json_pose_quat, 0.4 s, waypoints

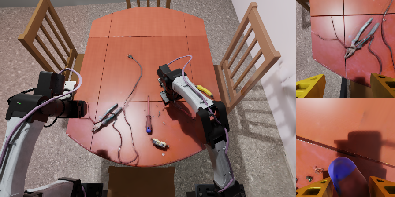R 437 -118 46, 11 -8 -99, 40 -91 12, 40. L 283 281 264, 40 0 -92, 0 -100 0, 52. Camera -8 -20 876, 48 3 -88, 1 -100 -3
{"right": {"position": [0.437, -0.118, 0.046], "rotation": [0.050, 0.976, 0.205, 0.047], "gripper": 0.040}, "left": {"position": [0.283, 0.281, 0.264], "rotation": [0.001, 0.979, 0.000, 0.205], "gripper": 0.052}}

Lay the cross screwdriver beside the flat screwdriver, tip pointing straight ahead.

{"right": {"position": [0.418, -0.111, 0.065], "rotation": [-0.004, 0.918, 0.391, 0.059], "gripper": 0.033}, "left": {"gripper": 0.053}}
